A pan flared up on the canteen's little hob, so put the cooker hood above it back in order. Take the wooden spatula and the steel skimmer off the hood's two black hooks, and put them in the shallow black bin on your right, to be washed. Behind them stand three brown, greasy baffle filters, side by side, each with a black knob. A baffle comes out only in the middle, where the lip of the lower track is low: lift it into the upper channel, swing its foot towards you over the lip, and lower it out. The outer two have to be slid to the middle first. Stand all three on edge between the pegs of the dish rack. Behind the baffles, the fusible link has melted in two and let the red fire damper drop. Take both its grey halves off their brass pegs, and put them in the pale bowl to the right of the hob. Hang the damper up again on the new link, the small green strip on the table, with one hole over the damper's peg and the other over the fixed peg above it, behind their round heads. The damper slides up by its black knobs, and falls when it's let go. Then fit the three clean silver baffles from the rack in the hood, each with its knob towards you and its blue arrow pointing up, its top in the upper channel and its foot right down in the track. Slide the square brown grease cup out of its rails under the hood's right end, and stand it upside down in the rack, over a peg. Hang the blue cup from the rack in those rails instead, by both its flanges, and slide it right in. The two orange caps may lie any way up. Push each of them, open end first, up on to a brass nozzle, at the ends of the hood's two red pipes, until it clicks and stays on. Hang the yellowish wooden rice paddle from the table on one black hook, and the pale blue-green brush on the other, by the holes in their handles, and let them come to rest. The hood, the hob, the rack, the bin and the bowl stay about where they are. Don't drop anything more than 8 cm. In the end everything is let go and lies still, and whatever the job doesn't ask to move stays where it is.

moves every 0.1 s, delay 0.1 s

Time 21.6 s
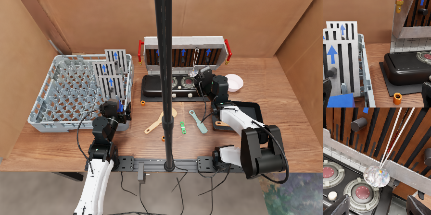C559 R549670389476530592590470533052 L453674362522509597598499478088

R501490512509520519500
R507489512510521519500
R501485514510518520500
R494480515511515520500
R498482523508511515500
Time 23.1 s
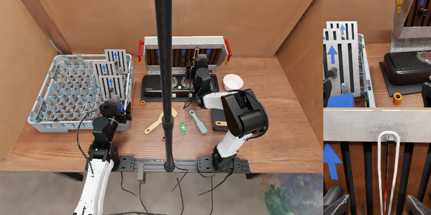C559 R543663411497503600600499503052 L453674362522509597598499478088

R506495511502503501500
R506495511502503501500
R507496510501503501500
R507492508502503501500
R506489506503502501500
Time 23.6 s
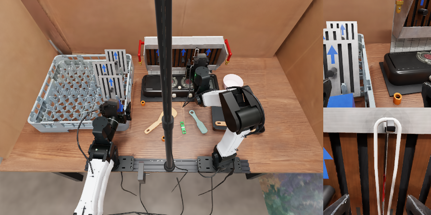C559 R543664414498504600600499502052 L453674362522509597598499478088

R505491504503502501500
R505492504502502501500
R505492504502502501500
R505492504502502501500
R504493503
R503496501
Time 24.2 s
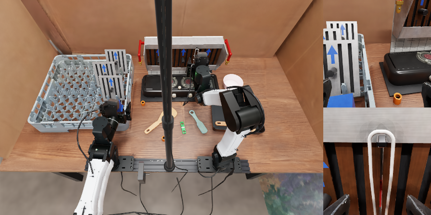C559 R544663415499503600600499501052 L453674362522509597598499478088

R502498501
hold
hold
hold
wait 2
R500500500500501500460
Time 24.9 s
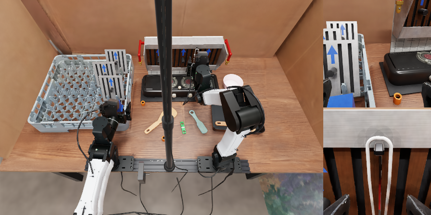C559 R544662415499502600600499501052 L453674362522509597598499478088

R501500500500501500460
R501500500500501500469
R500501500500500499485
R500500500500500499486
R500500500500500500486
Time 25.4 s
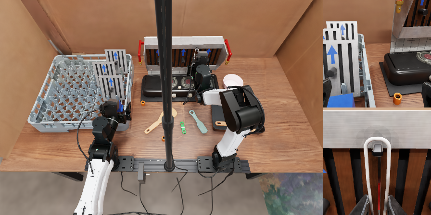C559 R544662415500502600600500500015 L453674362522509597598499478088

R500497499
R500494499501500500490
R500491499
R500488498502500500490
R500485497503500500490
R500483497504500501490
R500480496504500501490
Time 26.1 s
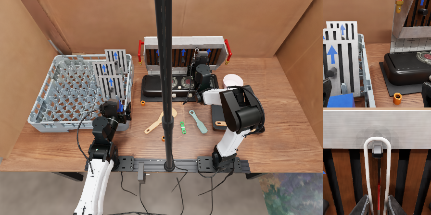C559 R544662416500503600600499500015 L453674362522509597598499478088

R499482494504500501490
R498484492503500501490
R498487490
R498490488502499500490
R497494487
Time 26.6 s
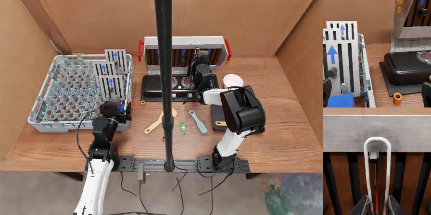C559 R545661415501502600600499499015 L453674362522509597598499478088

R496498485
R496500486500499500490
R496497485
R497493484
R497493483502499501490
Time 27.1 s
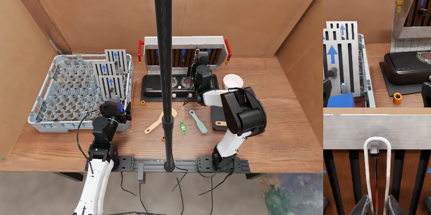C559 R545661414501502600600499499015 L453674362522509597598499478088

R497495483
R496498482
R496496483
R497495483
R498495483
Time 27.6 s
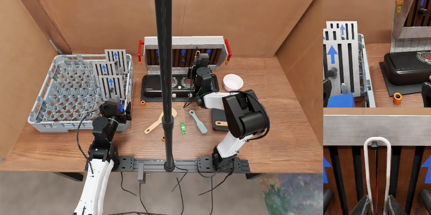C559 R545661411502503600600499499015 L453674362522509597598499478088

R497495483
R498496487
R498496489501498500490
R498496491
R498496491
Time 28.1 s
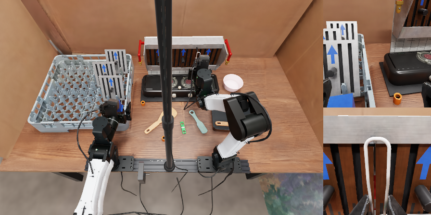C559 R546661408502503600600499498015 L453674362522509597598499478088

R498497491
R498498491
R498498491
R497498493
R497499496
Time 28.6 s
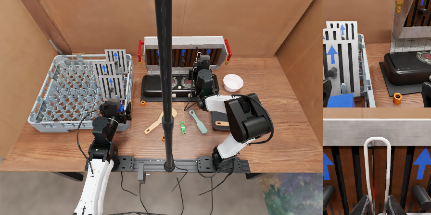C559 R546660407502502600600499498015 L453674362522509597598499478088

R497501498
R497501499
R497501499
R497500499
R498500499
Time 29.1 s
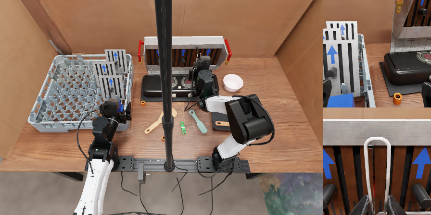C559 R546660406501502600600499499015 L453674362522509597598499478088

hold
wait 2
R501500487499500499490
R501501473499500498490
R509495479497497493490
R517490494495495489490
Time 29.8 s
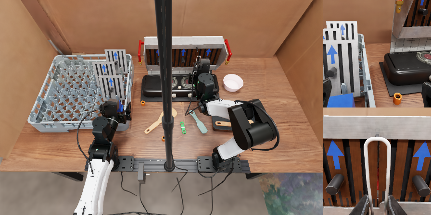C559 R545661402499503600600499501015 L453674362522509597598499478088

R522494503492492485490
R522496506491490484490
R518492505492487484490
R516491503492485484490
R517492500492484485490
